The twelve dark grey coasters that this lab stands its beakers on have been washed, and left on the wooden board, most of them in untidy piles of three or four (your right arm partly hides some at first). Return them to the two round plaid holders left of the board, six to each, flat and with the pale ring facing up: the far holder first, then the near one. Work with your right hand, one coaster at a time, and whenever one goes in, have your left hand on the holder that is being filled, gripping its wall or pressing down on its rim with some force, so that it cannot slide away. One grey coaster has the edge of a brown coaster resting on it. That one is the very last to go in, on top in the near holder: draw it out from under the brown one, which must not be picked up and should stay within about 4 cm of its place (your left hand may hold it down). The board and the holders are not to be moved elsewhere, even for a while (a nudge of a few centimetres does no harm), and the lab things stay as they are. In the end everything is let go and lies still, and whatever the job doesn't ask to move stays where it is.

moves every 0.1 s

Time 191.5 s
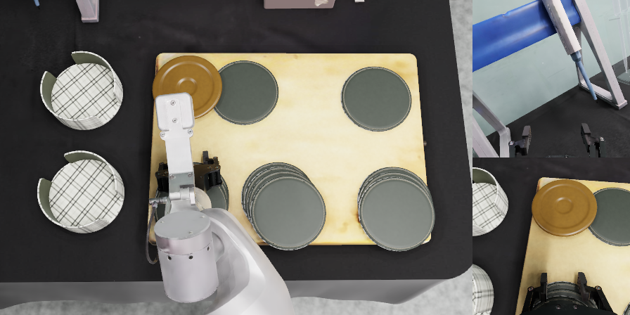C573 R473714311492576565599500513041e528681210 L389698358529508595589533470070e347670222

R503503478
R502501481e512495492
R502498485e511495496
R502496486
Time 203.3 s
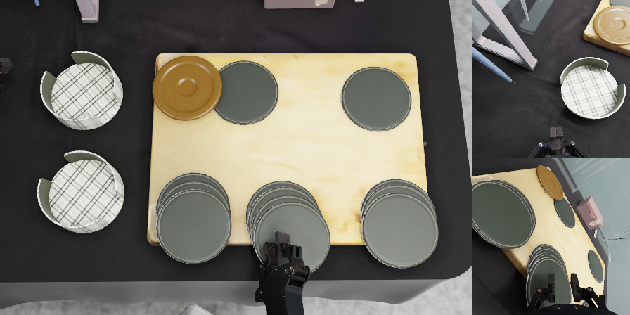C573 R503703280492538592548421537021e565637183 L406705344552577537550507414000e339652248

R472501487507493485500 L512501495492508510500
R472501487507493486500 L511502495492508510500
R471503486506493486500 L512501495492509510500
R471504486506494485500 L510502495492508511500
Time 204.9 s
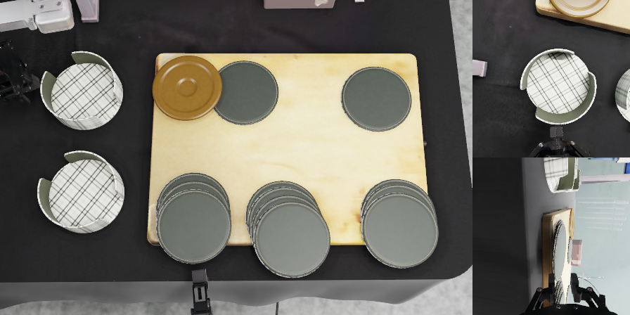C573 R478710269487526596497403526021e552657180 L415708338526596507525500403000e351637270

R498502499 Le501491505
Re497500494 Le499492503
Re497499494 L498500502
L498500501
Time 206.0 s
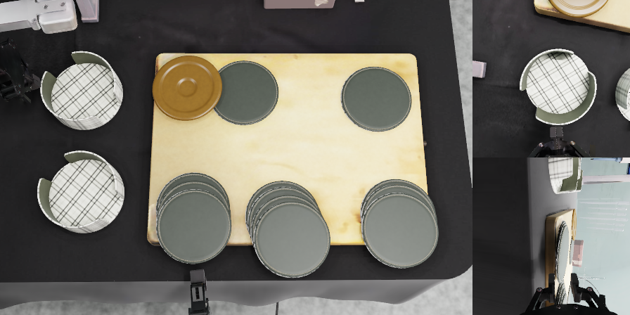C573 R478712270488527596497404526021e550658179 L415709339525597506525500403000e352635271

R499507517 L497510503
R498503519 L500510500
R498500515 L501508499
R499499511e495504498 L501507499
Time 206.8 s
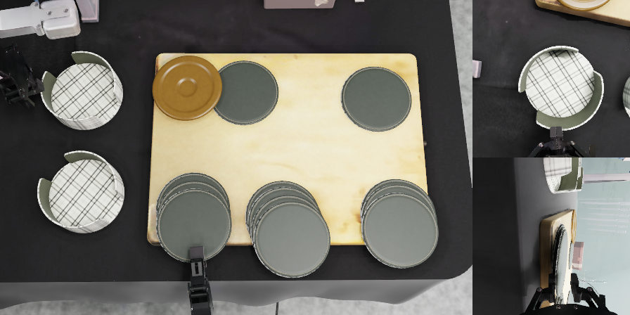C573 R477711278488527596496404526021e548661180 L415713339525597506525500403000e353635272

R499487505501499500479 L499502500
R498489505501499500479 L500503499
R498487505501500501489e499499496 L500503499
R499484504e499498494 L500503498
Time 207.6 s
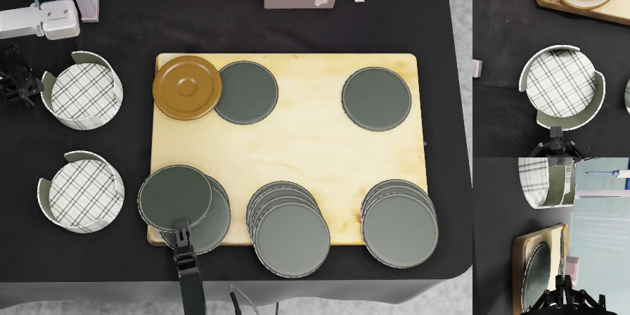C573 R471705288477529593493404528004e550663187 L414714339525597507525500403000e353635271

R479491530500489500498 L500504498
R480492531500490499498 L500504498
R481493531500490499498 L499504498
R480494531500490499498 L499504498e498497501
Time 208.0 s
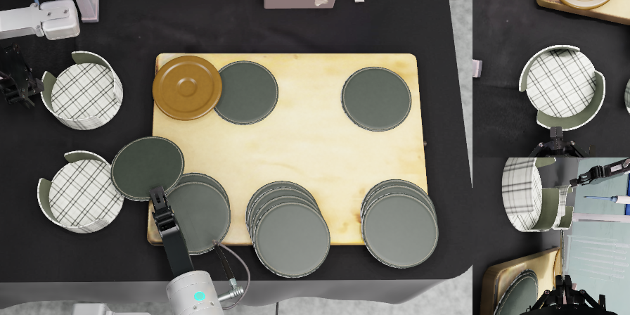C573 R462703299463532587488405529004e550666198 L414714339525597507525500403000e353635271

R480494532500490499498 L500504498e498496501
R480494532500490499498 L499503499
R481494532500490499498 L499503498
R481494531500490499498 L499504498
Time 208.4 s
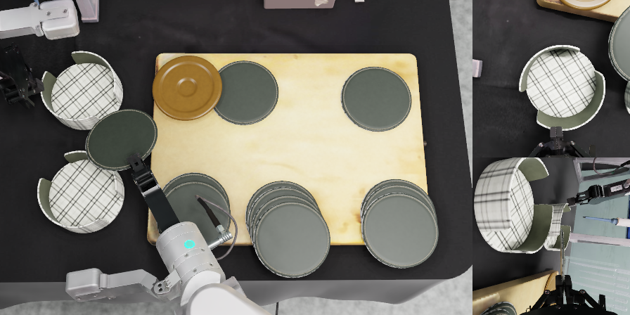C573 R454703310450534580482406529004e548669209 L414714339525597507525500403000e352634272

R481494532500490499498 L499504498
R480494532500490499498 L499503498
R482495530500491499498 L499503499
R485495525500492499498 L499503499
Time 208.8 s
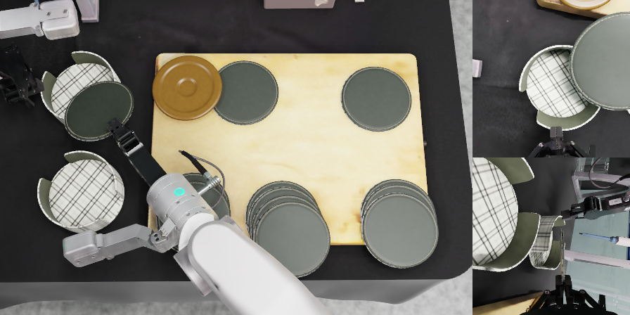C573 R446702321440536572477407528004e544671220 L414714339525597507525500403000e352634272

R488497519500494499498 L499503498
R493498512500497500498 L499503498
R493499509500497500498 L499503499
R492500508500496499498 L499503499
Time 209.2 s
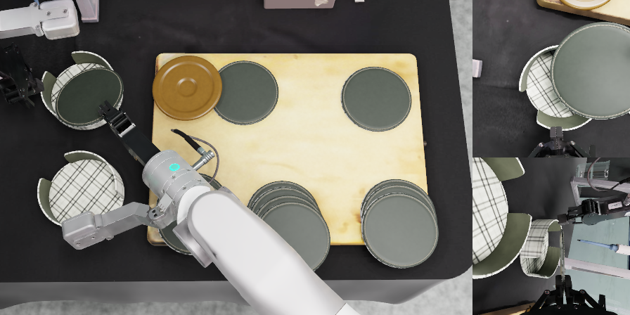C573 R443701326436537568475407527004e542671226 L414714339525597507525500403000e352634272

R493499509500497499498 L499503498
R494500508500497500498 L499503498
R495500506 L499503499
R495500506500498500498 L499503499
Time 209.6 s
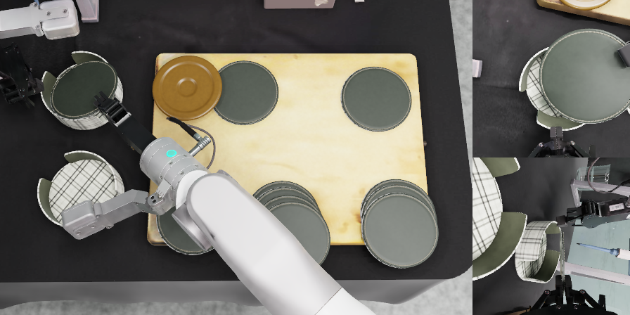C573 R441701329434537566474407526004e540672229 L414714339525597507525500403000e352634272

R494499506500497500498 L499503498
R495499506 L499503498
R497499504 L499503499
R498500500 L499503499
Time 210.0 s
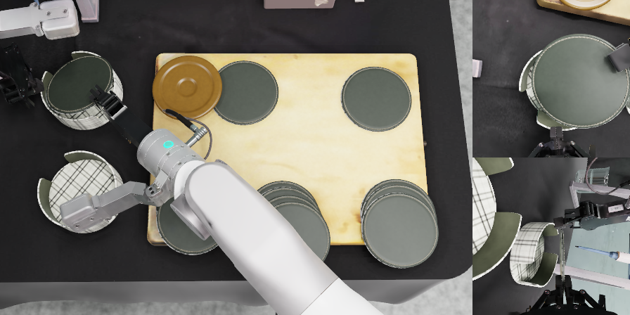C573 R440701331433537564474407526004e539672231 L414714339525597507525500403000e352634272

L499503498
L499503498
L499503499
L499503499
L499503498
L499503498
L499503499
L499503499
L499503498
L499503498
L499503499
R499502502 L499504499
R497504504 L499505498
R496512506 L499505498
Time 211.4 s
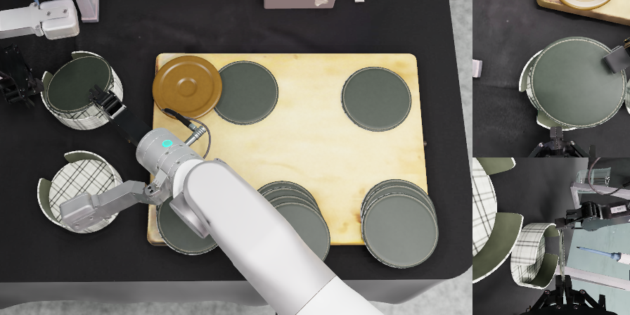C573 R439702332433537564473407525004e538672232 L414714339525597507525500403000e353634272

R495518505 L499505498
R496521504 L499505498
R496519503 L499505499
R497513503 L499505498
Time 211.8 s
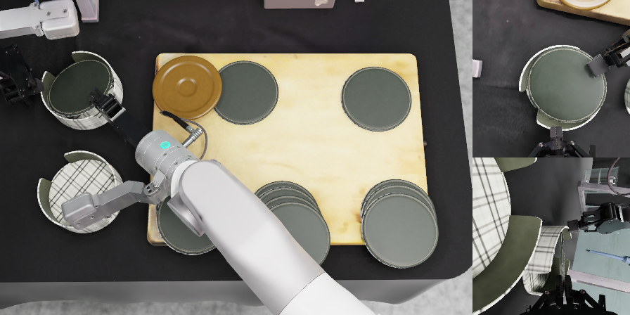C573 R438709333433537564473407525004e535673233 L414714339525597506525500403000e353634272

R497508503 L499505498
R498505502500500500518 L499505498
R499505501500500500518 L499505498
R501505499500500499514 L499505498
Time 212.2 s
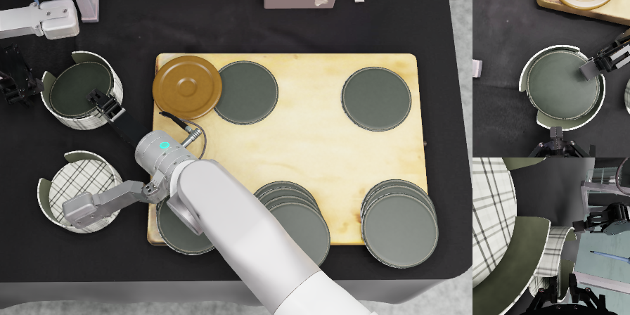C573 R437711334433537564473407525018e534674233 L414714339525597506525500403000e353634272

R502503497 L499505498
R507501493 L499505498
R512499489 L499505498
R515490487 L499505498
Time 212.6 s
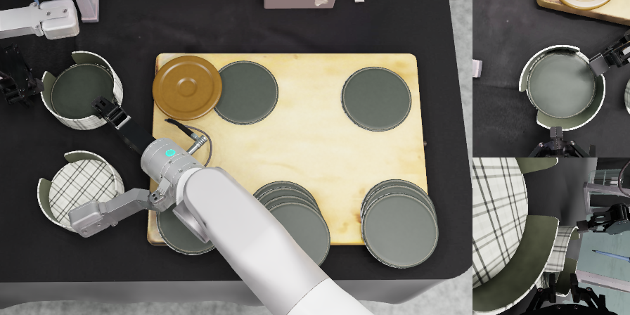C573 R440711331433538564472407525019e537673231 L414714339525597506525500403000e353634272

R515480487 L499505498
R515477484500503501500 L499505498
R516479480501506501500 L499505498
R516488473501509501500 L499505498
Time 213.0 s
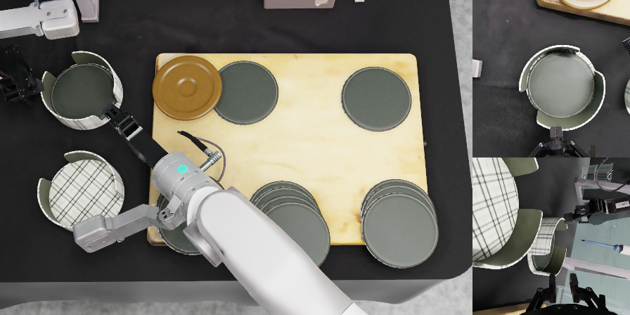C573 R446703324437536568475407526019e544670224 L414714339525597506525500403000e353634272

R517494470501510501500 L499505498
R517499468500509502500 L499505498
R519500469500509502500 L499505498
R519502469500510501500 L499505498
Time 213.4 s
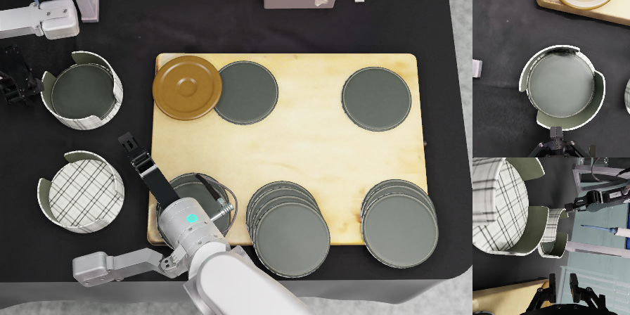C573 R454702313446534577480406528019e549668212 L414714339525597506525500403000e353634272

R518503469501510501500 L499505498
R518504469501509501500 L499502499
R518506467500509501500 L500500500
R518505467500510501500
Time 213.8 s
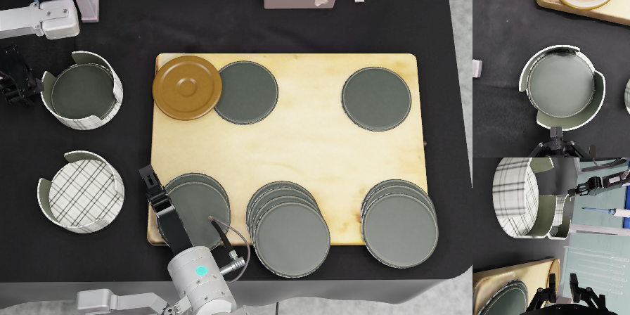C573 R461703302458531585485405527019e552665201 L414714339525597506525500403000e353634272

R517505467500510501500
R517505468500509501500
R517505468499509501500
R518505468500510501500
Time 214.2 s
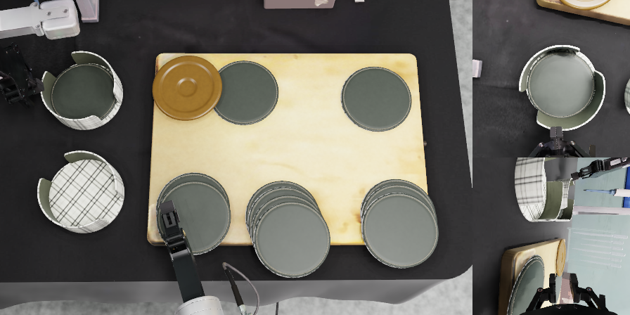C573 R468704290470529591490404527019e553662191 L414714339525597506525500403000e353634272

R517505468500510501500
R510505479499506500500
R508505483499505500500
R511504484501506501500
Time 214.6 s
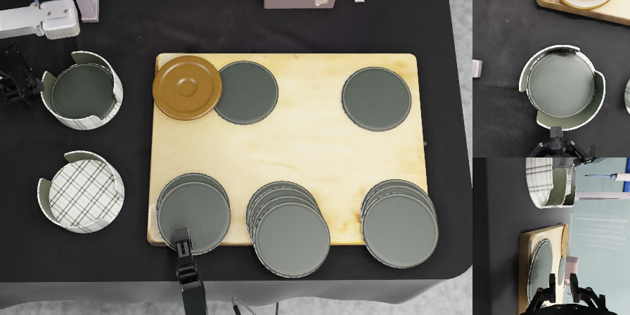C573 R473705281478528594493404527019e552659185 L414714339525597506525500403000e353634272

R510507481500506501500
R508508487499504500500
R506508491499503499500
R506508493500503499500
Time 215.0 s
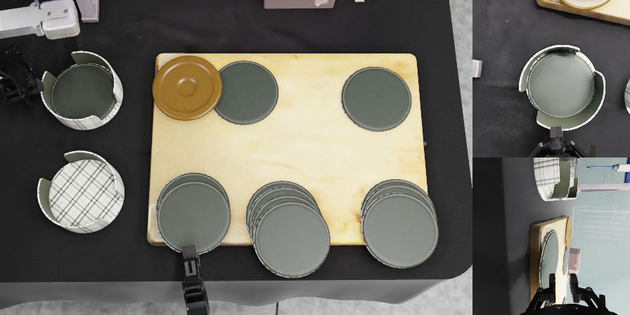C573 R475707277483528595495404527019e551658181 L414714339525597506525500403000e353634272

R505509493
R505508494500502500500
R505507495500503500500
R505507495
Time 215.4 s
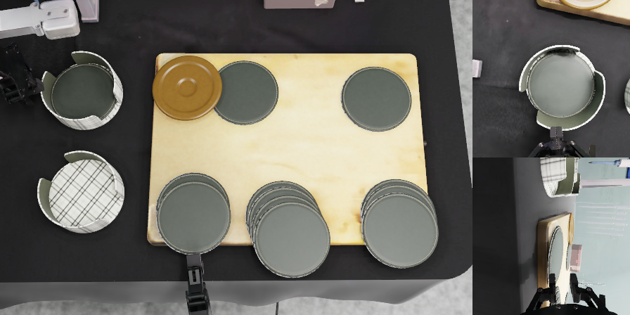C573 R477709274485527595496404527019e549658178 L414714339525597506525500403000e353634272

R505507495
R504506496500502500500e494499489
R502504497e494500490
R502502498
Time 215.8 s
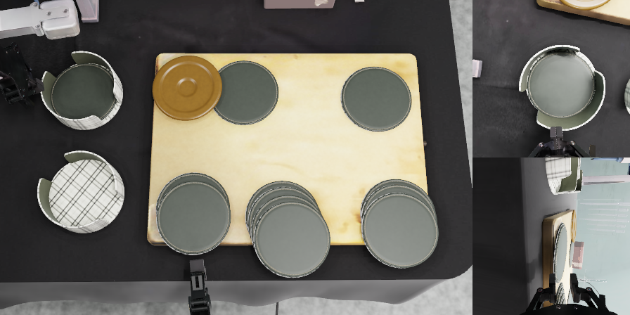C573 R478711273487527595497404527019e548658176 L414714339525597506525500403000e353634272

R502501500
R502501500
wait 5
R499505506
R499509511
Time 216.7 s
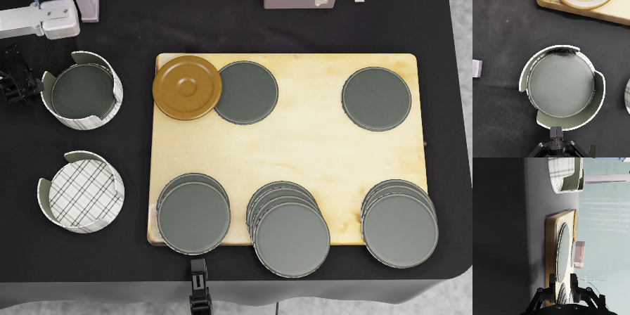C573 R478712274487527595497404527019e547659176 L414714339525597506525500403000e353634272

R498507517
R498504518
R498500515
R499499511
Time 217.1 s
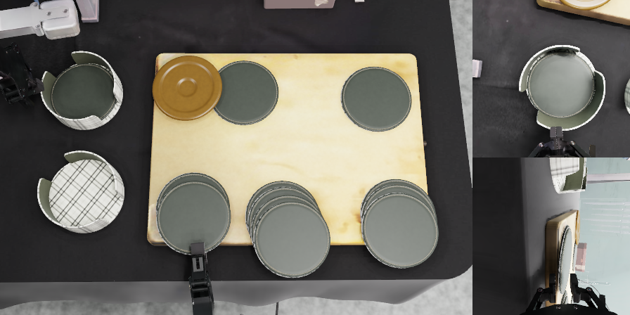C573 R477714280487527595497404527019e546662178 L414714339525597506525500403000e353634272

R499495506
R499492504
R499487504
R499484504
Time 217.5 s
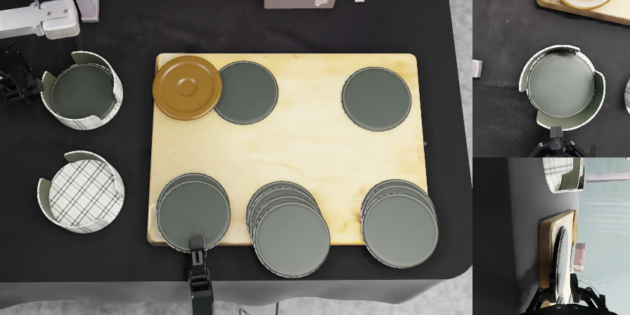C573 R477712281488528595497404527019e546662179 L414714339525597506525500403000e353634272

R498486505500500500481
R498489505500500500481
R498487505501499500489
R498484504
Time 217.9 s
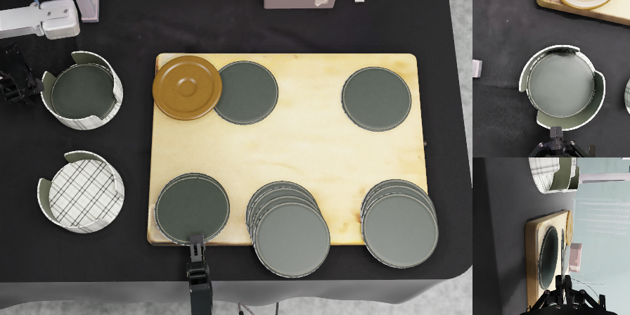C573 R477707283488528595496404527004e548662181 L414714339525597506525500403000e353634272

R490485514500495500500
R482489523499491500500e504505518
R479489529500489500498e503507522
R480490529500489500498
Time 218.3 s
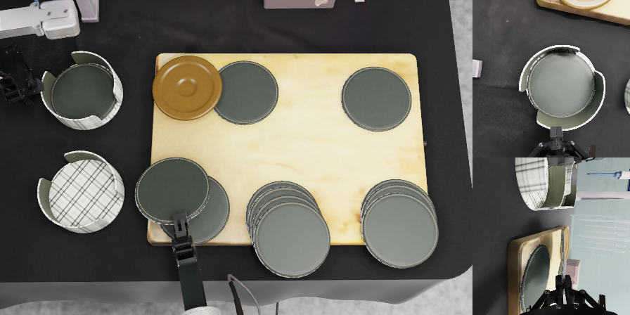C573 R470705291476531592493405530004e549664188 L414714339525597506525500403000e353634272

R480491529500489500498
R481492530500489499498
R482494530500489499498
R482494530500489499498
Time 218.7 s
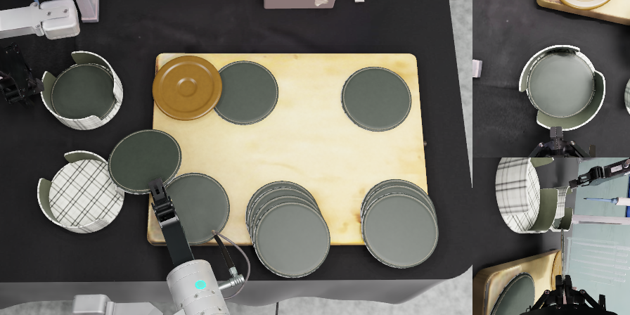C573 R462703302461533586488405530004e549667198 L414714339525597506525500403000e353634272

R481495530500489499498
R481494530500489499498
R481494531500489499498
R481493531501489499498
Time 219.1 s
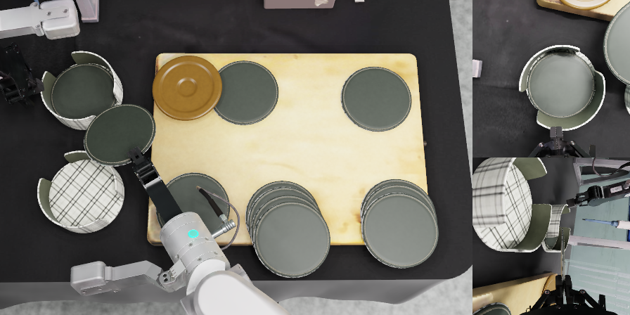C573 R454702312448534578482406529004e548669209 L414714339525597506525500403000e353634272

R481494531501489499498
R481495530500489498498
R489496519500494499498
R490496517500495499498
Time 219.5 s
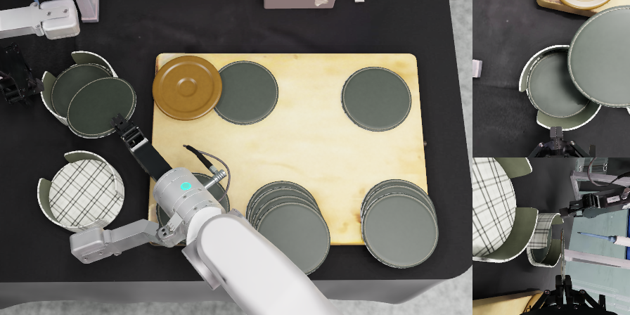C573 R448701322439536571477407527004e544671220 L414714339525597506525500403000e353634272

R487499515499493499498
R487497518500493499498
R492498511500496500498
R494500509500497500498
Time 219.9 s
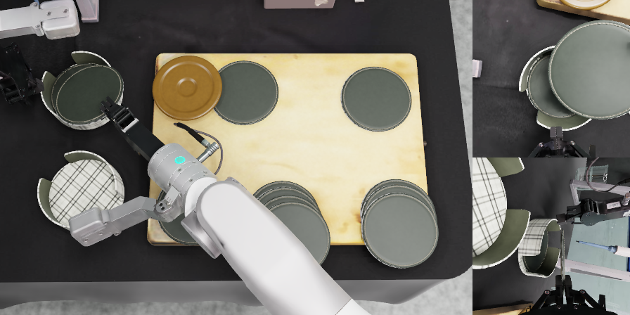C573 R444701327434536566474407526004e542671226 L414714339525597506525500403000e353634272

R493501508500496499498
R493500509500497499498
R494499507500497500498
R494500505
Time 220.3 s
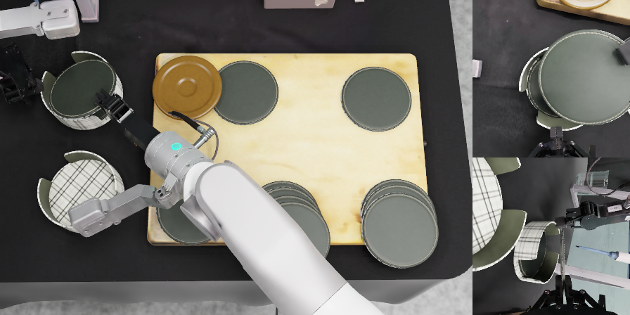C573 R442701330431537563473407525004e540671230 L414714339525597506525500403000e353634272

R495500506500497499498
R494500506500497499498
R496500506
R497500502
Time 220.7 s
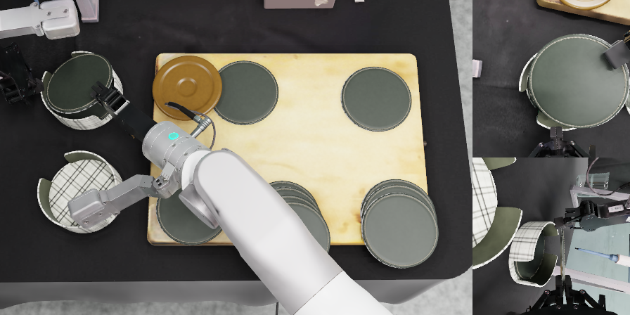C573 R440701332430537561472407525004e538671232 L414714339525597506525500403000e353634272

hold
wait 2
R499503500 L499503499
R499506502 L499505498
R497513503 L499505498
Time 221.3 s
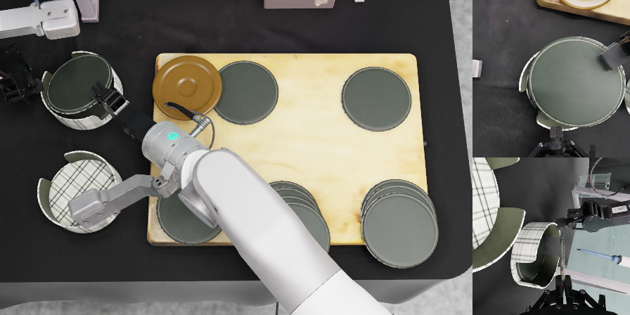C573 R440703333430537561472407524004e538672233 L414714339525597506525500403000e353634272

R495518504 L499505498
R495518503 L499505498
R496514503 L499505498
R496509503 L499505498
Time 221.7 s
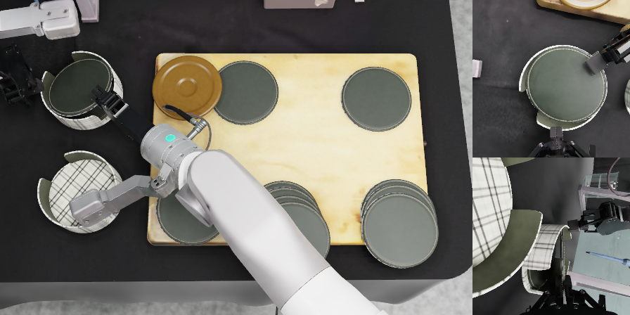C573 R438709334430538561472407525004e535673234 L414714339525597506525500403000e353634272

R496506502 L499505498
R498504501500499500518 L499505498
R499505500500499500518 L499505498
R502504500500500500514 L499505498
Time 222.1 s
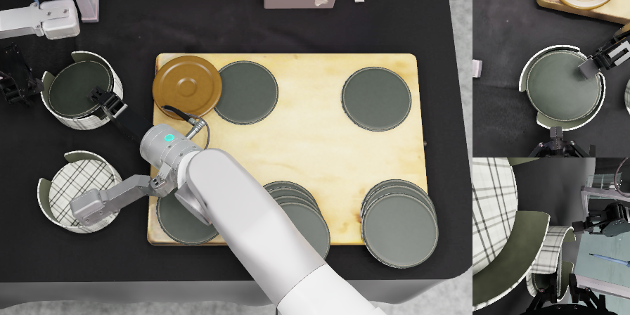C573 R438711335430537560472407524018e534673234 L414714339525597506525500403000e353634272

R503502498 L499505498
R508500493 L499505498
R512498489 L499505498
R515488488 L499505498
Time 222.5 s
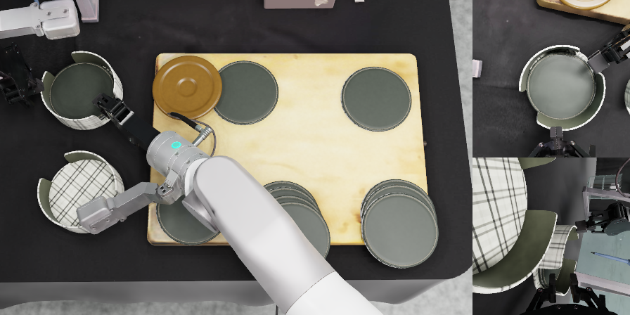C573 R441711332430538560471407525019e537672232 L414714339525597506525500403000e353634272

R516479488 L499505498
R519476486501502500500 L499505498
R520478483501504501500 L499505498
R523486479501506501500 L499505498
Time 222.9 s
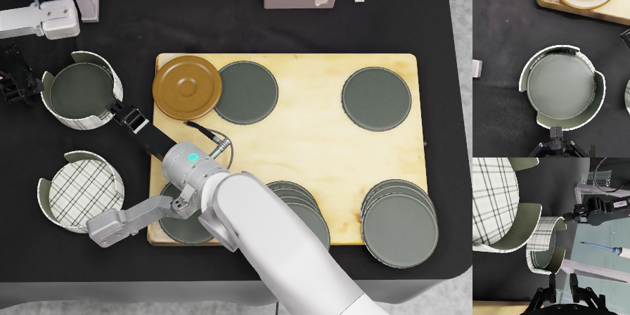C573 R448702326432537563473407525019e545669225 L414714339525597506525500403000e353634272

R525491477501507501500 L499505498
R526497475501507501500 L499505498
R526499475501506501500 L499505498
R526501474501506500500 L499505498
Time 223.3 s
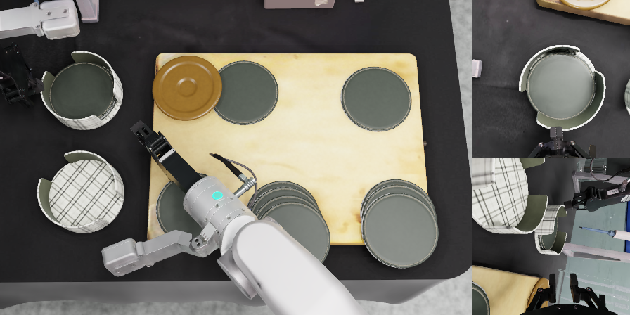C573 R458701317438534570477406526019e553664214 L414714339525597506525500403000e353634272

R526501475501507500500 L499505498
R525501474500507501500 L500502499
R526502474500507501500 L500500500
R526502475500507500500
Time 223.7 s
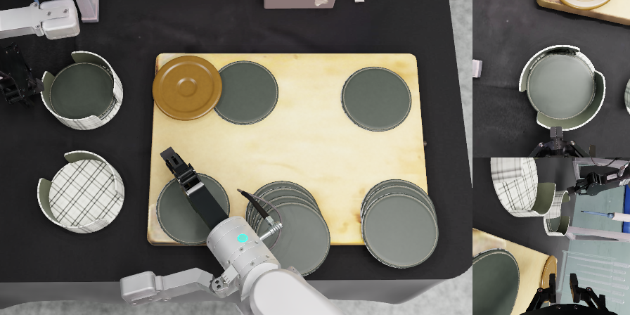C573 R469701307446533577481406527019e560656204 L414714339525597506525500403000e353634272

R526502474500506500500
R525501474501506501500
R526502474501507500500
R525503474500507500500
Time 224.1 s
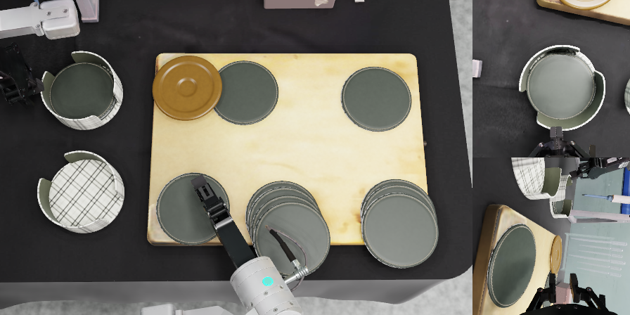C573 R479702298453531583485405527019e565647198 L414714339525597506525500403000e353634272

R525502474500506500500
R525502475500506500500
R525503475500507500500
R524502474500507501500
